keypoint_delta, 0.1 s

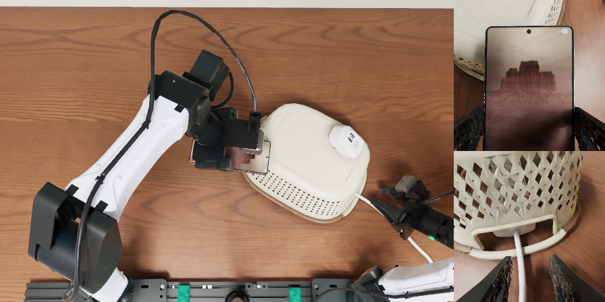R 355 841 178, -62 53 57, 68 1 74, 34. L 17 723 244, 45 89 -11, -15 -5 -99, 74. Camera 893, 1 95 32, 100 -1 0

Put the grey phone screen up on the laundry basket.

R500500500496500496503500503 L531488504500504538497497455
